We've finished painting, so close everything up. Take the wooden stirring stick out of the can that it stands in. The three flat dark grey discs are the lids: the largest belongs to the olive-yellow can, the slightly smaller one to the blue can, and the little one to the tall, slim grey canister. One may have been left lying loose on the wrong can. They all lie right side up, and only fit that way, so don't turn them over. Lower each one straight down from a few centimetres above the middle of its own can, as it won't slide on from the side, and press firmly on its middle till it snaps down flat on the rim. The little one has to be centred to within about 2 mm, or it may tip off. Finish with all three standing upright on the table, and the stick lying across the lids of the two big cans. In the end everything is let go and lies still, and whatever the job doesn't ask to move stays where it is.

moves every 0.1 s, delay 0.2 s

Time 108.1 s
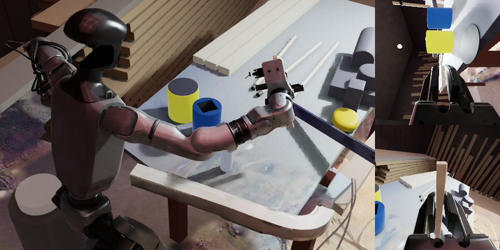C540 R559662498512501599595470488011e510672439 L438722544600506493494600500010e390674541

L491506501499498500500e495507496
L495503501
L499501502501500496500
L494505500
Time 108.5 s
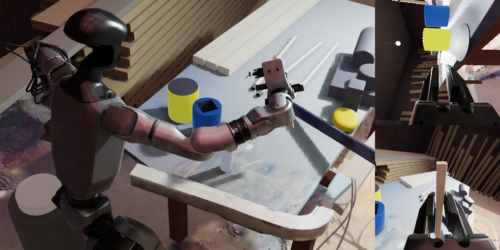C540 R559662498512501599595470488011e510672439 L435724545600506496494600499010e390676540

L493506499
L492506500500499500500
L492506499
L493506499
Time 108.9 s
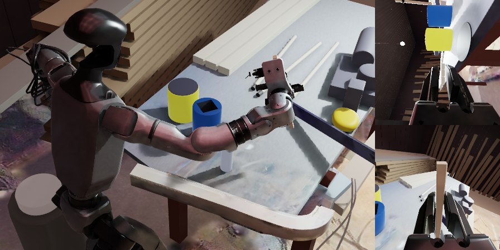C540 R559662498512501599595470488011e510672439 L435725545600501496499600499010e390679541

L493504500
L494503499
L495503499
L495503498
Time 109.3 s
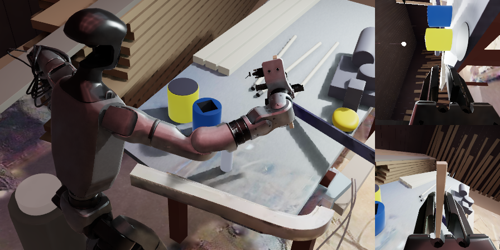C540 R559662498512501599595470488011e510672439 L435726545600500496500600500010e390680541

L495503498
L495503498
L495503498
L495503498
L495503498
L495503499
L495503499
L495503499
L495503498
L496508496498500501516
L497514493498499502516
L498518492499499502510
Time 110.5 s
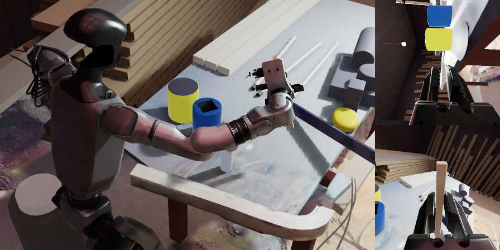C540 R559662498512501599595470488011e510672439 L435726545600500496500600500014e390681540

L497518493500498503500
L497514495500499503500
L497513496500499503500
L498513495499499503500e495509494
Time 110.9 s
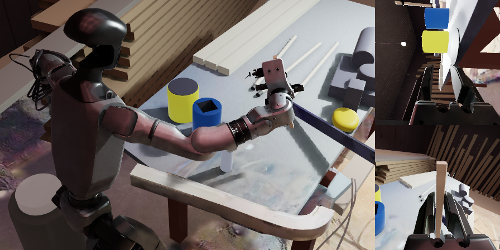C540 R559662498512501599595470488011e510672439 L436731542600500496500600499026e391685540

L499515494499499503500e494511492
L501511496
L504509497
L503508496
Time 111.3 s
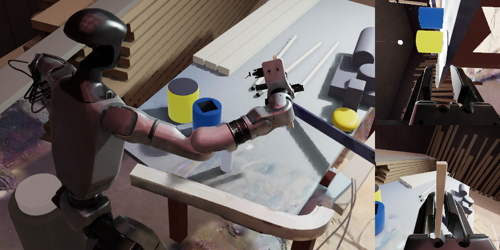C540 R559662498512501599595470488011e510672439 L436735541600501498499600498026e390689538

L503506497
L504504497
L504503497
L504503497
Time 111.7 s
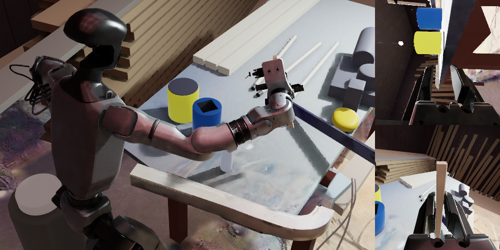C540 R559662498512501599595470488011e510672439 L439737541600502497498600499026e391691538

L503502498e495502496
L502502498e494502495
L503500498
L505499498
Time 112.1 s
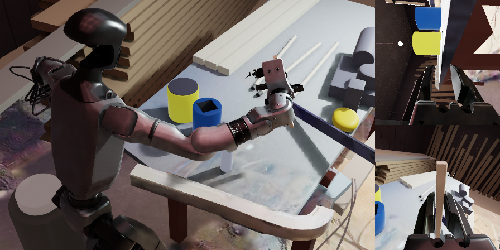C540 R559662498512501599595470488011e510672439 L440738540600503498497600499026e391691537

L504501497
L504501497
L503502497
L503502497
